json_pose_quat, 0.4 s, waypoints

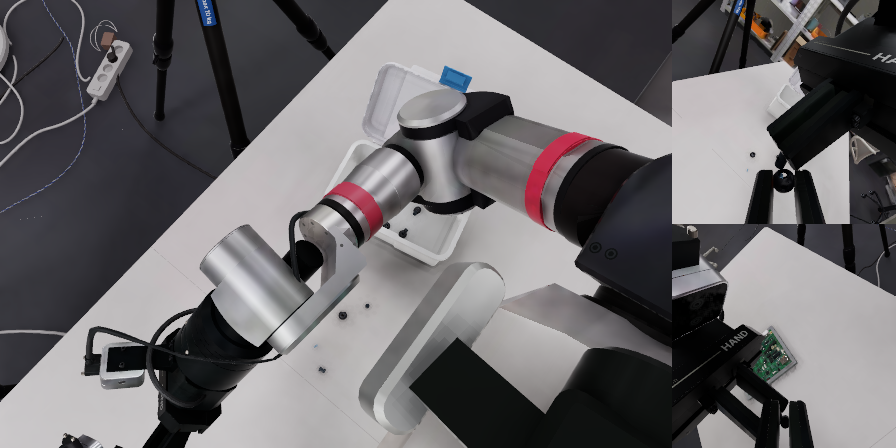R 297 163 295, 17 70 -69, 72 -57 -40, 6. L 275 183 272, 26 -92 -30, -69 -40 61, 14. Camera 151 19 940, 19 -24 -95, -78 -62 0
{"right": {"position": [0.297, 0.163, 0.295], "rotation": [0.321, -0.856, -0.336, -0.227], "gripper": 0.006}, "left": {"position": [0.275, 0.183, 0.272], "rotation": [0.495, 0.771, -0.239, 0.322], "gripper": 0.014}}

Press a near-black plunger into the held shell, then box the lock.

{"right": {"position": [0.295, 0.166, 0.295], "rotation": [0.334, -0.863, -0.337, -0.177], "gripper": 0.000}, "left": {"position": [0.275, 0.184, 0.272], "gripper": 0.000}}
